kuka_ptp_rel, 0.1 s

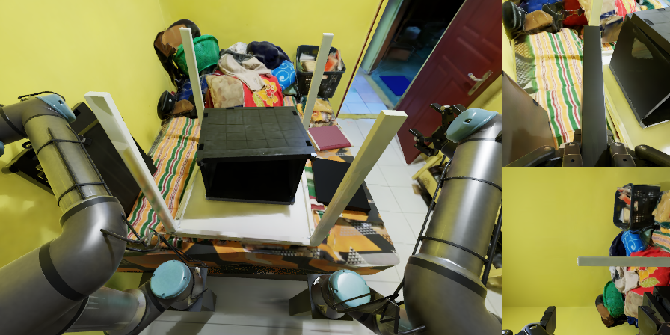R joints -122 -76 -84 -200 220 -269, 410 -474 627, 95 31 1, 1 0 -100, 88. L joints 134 -91 79 -91 -122 -125, 382 667 480, 50 -25 -83, -29 -95 11, 25. Camera -117 41 974, 64 1 -77, 5 -100 2

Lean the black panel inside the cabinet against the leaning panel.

R: GRIP(87.4)
L: PTP_REL {A1 -0.33, A2 0.46, A3 1.57, A4 -3.00, A5 1.46, A6 -3.45}
L: GRIP(0.4)
